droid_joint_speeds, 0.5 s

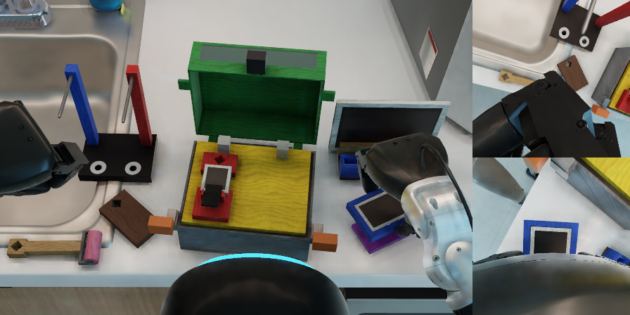R joints -25 -45 19 -15 -47 16 41, 330 -158 53, -6 17 -98, 85 53 4, 55, tips -43 50 122, -43 113 117, -61 44 48. L joints -44 95 -44 14 23 -52 18, 295 232 149, 16 -13 -98, 33 -93 17, 0, tips 35 86 117, 35 91 113, 60 45 48. Camera -114 -2 757, 59 3 -81, 4 -100 -2

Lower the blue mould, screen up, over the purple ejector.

[0.09, 0.02, -0.03, 0.03, 0.03, -0.04, -0.12, 0.57, 0.000, 0.000, 0.000, 0.000, 0.000, 0.000, 0.000, 0.000, 0.000, 0.00, 0.00, 0.00, 0.00, 0.00, 0.00, 0.00, 1.00, 0.000, 0.000, 0.000, 0.000, 0.000, 0.000, 0.000, 0.000, 0.000]
